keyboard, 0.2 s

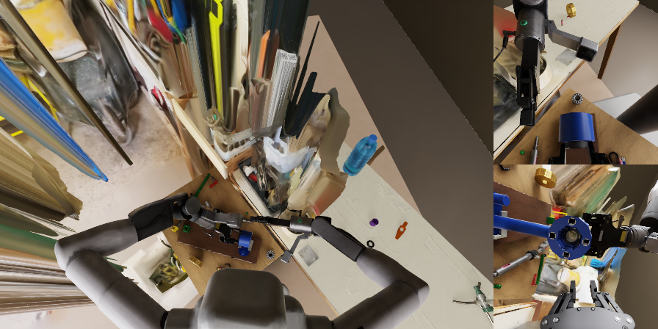R 38 1070 334, -97 13 19, -15 -98 -14, 22. L -29 1098 276, 62 77 -16, -25 1 -97, 35. Camera 1202, 1 88 47, 100 -1 0

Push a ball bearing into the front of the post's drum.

R> x1 L> r1 x35
